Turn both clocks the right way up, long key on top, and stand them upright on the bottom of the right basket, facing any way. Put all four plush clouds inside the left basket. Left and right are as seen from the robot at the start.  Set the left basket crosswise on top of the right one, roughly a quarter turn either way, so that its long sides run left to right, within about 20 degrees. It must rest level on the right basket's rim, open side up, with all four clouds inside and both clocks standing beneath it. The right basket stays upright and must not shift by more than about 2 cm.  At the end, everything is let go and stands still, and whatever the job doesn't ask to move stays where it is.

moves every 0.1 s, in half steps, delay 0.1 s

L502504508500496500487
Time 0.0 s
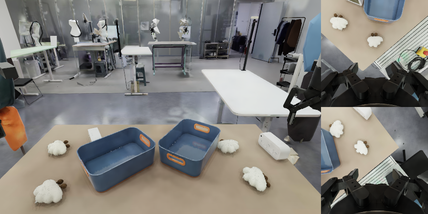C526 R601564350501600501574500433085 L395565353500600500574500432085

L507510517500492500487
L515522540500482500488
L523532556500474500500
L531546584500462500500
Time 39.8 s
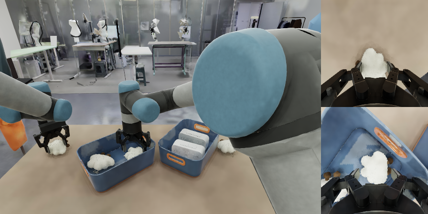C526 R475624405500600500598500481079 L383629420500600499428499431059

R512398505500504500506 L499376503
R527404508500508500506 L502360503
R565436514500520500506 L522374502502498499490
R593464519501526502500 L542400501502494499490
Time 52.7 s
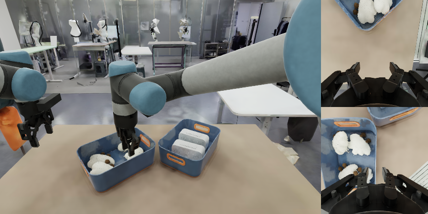C526 R474605380496600505562506422036 L396597389500600500498500400076

R498580501
R498566501
R497548499
R497542499
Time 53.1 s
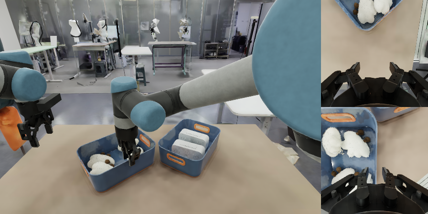C526 R474616381496600505561507421036 L396597389500600500498500400076

R499526498
R501516497
R501508497
R501508497
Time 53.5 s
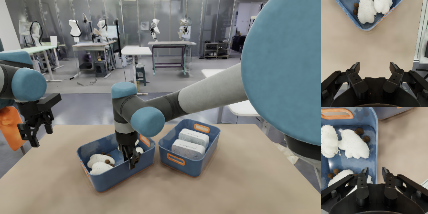C526 R473619381496600505561506421036 L396597389500600500498500400076

R501506497500500500464
R501502497500500500464
R499500498500500500465
R500498500500500500480
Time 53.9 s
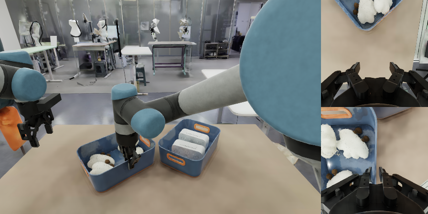C526 R474620381497600505561506421005 L396597389500600500498500400076

R498498501500500500495
hold
hold
hold
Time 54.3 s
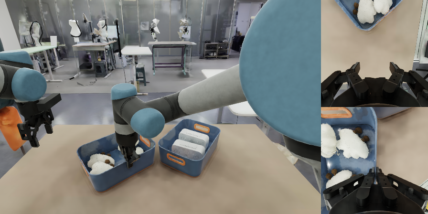C526 R474620381497600505561506421003 L396597389500600500498500400076

hold
R500488500
R500478500
R500448500
R499426503
R497392504
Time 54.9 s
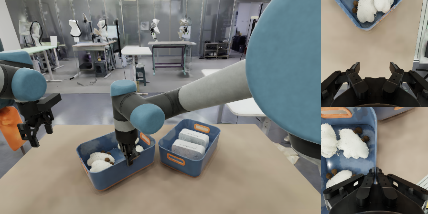C526 R474613380497600504561505421003 L396597389500600500498500400076

R497374504
R507376505501504502497
R516392505501510502497
R541428511501522502497
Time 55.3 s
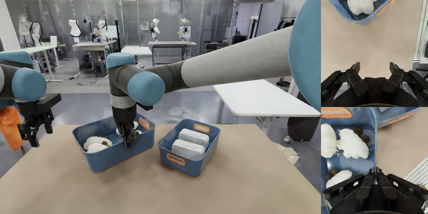C526 R475593381497600504559505420003 L396597389500600500498500400076

R560452517501530502497
R587478524501542502497
R602490525503550501497
R612498528502554499497
